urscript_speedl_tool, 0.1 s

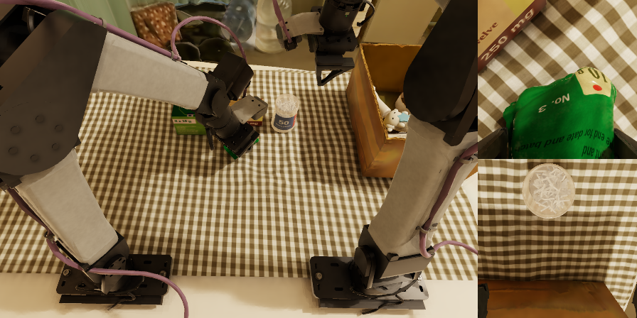R 162 347 452, -4 99 11, -4 -11 99, 89. L -4 513 377, 28 93 25, 70 -1 -72, 63. Camera 548, -1 85 53, 100 1 0

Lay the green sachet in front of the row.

speedl(in_tool([0.000, 0.000, 0.000, 0.00, 0.00, 0.00]), a=5) # right
rq_move(0) # right
speedl(in_tool([-0.003, 0.005, 0.000, 0.00, 0.00, 0.00]), a=5) # left
rq_move(89) # left
